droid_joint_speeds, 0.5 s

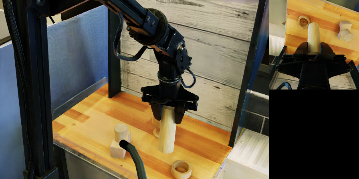R joints 4 7 31 8 39 -20, 310 29 132, 22 7 -97, -32 95 0, 29. Camera -125 -213 507, 67 50 -55, 59 -81 0

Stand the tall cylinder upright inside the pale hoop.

[-0.18, 0.09, 0.01, 0.07, -0.03, -0.25, 0.67]
